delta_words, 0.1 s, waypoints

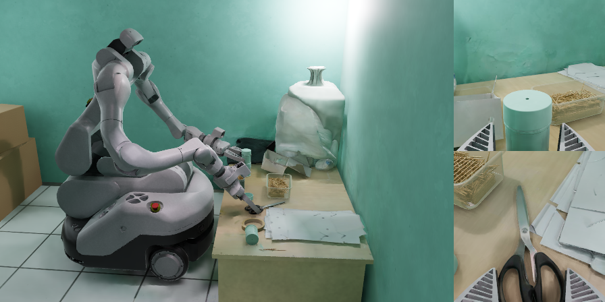R 115 868 1682, 59 77 23, 35 1 -93, 70. L 94 793 2073, 85 21 -48, -49 0 -87, 67. Camera 887, 0 34 94, 100 0 0

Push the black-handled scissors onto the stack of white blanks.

R right 1 near 1 tipnear 1 cw 1 close 13 L left 1 down 1 near 3 tipaway 0 open 4
